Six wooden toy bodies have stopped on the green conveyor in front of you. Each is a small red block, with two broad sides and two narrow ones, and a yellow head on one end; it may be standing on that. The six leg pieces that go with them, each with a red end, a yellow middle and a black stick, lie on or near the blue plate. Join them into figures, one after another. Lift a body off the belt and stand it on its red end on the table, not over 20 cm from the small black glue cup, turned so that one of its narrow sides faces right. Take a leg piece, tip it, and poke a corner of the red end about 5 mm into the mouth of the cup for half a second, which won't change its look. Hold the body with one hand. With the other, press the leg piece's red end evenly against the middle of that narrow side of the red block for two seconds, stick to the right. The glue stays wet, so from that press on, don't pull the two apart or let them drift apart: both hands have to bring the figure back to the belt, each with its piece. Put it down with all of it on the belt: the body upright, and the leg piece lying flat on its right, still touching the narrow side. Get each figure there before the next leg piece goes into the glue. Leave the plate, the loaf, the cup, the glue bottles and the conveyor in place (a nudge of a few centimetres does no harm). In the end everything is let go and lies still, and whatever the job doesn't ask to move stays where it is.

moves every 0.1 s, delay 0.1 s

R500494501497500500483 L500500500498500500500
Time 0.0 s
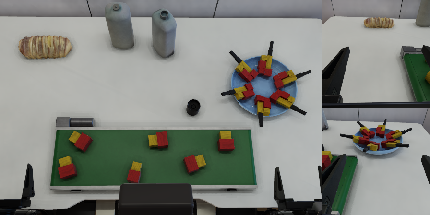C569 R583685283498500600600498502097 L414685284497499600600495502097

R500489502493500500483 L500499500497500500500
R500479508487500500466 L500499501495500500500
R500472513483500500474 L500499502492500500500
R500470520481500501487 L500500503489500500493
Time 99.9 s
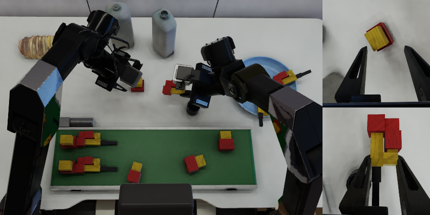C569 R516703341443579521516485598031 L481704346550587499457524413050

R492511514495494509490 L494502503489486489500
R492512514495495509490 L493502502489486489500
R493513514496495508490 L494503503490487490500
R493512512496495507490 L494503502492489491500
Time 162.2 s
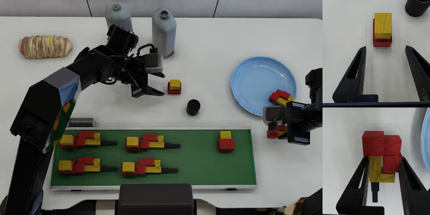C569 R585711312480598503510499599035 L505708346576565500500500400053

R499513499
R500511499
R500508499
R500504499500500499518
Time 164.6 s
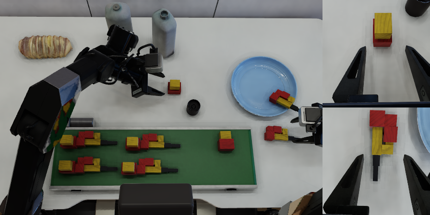C569 R594707311443582506508498600052 L505708346576565500500500400053

R510502499500502511500
R508501499500501509500
R507500499500500510500
R509501499500501510500
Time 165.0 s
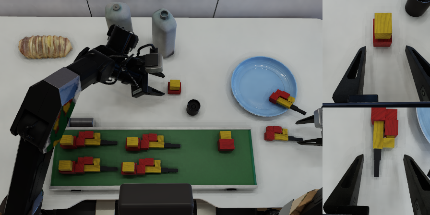C569 R597707310431572507508498600052 L505708346576565500500500400053

R508502499499501509500
R507501500500501508500
R507501500500501508500
R505501499500501505500
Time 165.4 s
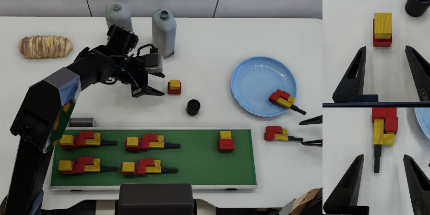C569 R599708310423564507509499600052 L505708346576565500500500400053

R503500500
hold
hold
hold
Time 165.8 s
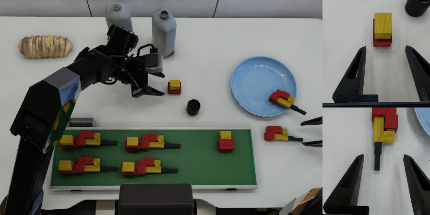C569 R600708310422563507509500600052 L505708346576565500500500400053

hold
hold
hold
R495504501
R490507502499501500500
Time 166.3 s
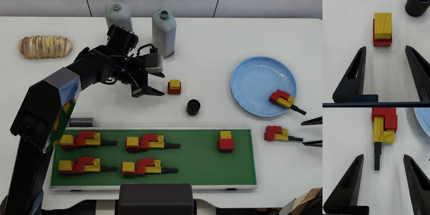C569 R600708310422562508510499600052 L505708346576565500500500400053

R485510502
R481511502
R482511501
R484511500500500500500
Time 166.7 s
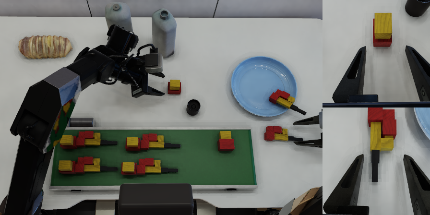C569 R594712311422562509511500599052 L505708346576565500500500400053

R487509500
R489507500
R492505500
R493505500
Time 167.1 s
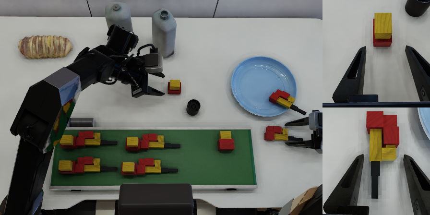C569 R591715311422562509512500599052 L505708346576565500500500400053

R495503500
R497501500
R498500500500499500460
R499500500500499500460
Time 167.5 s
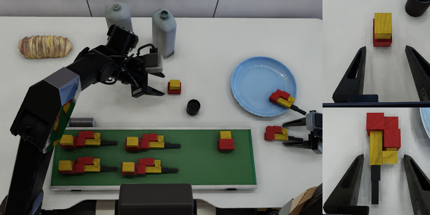C569 R590716311422562509512500599038 L505708346576565500500500400053

R499500500499499500463
R499501500499500500470
R499500500500500500470
R499500500500500500470
